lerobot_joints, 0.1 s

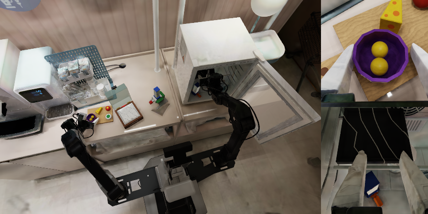R joints 0 105 -63 -19 -6 -1, 498 -356 244, 89 -10 -45, -11 -99 1, 41. L joints 26 142 -75 -22 -49 38, 509 436 35, 71 -47 -53, -55 -83 0, 75. Camera -51 93 1136, 41 -12 -90, -28 -96 0
{"right_j1.pos": -0.5, "right_j2.pos": 105.2, "right_j3.pos": -63.0, "right_j4.pos": -18.8, "right_j5.pos": -6.2, "right_j6.pos": -0.8, "right_grip.pos": 41, "left_j1.pos": 25.8, "left_j2.pos": 142.0, "left_j3.pos": -74.6, "left_j4.pos": -22.1, "left_j5.pos": -49.2, "left_j6.pos": 38.2, "left_grip.pos": 77}

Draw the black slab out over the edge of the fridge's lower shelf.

{"right_j1.pos": -0.6, "right_j2.pos": 110.4, "right_j3.pos": -70.0, "right_j4.pos": -13.5, "right_j5.pos": -5.9, "right_j6.pos": -0.4, "right_grip.pos": 41, "left_j1.pos": 25.8, "left_j2.pos": 142.0, "left_j3.pos": -74.6, "left_j4.pos": -22.1, "left_j5.pos": -49.2, "left_j6.pos": 38.2, "left_grip.pos": 77}
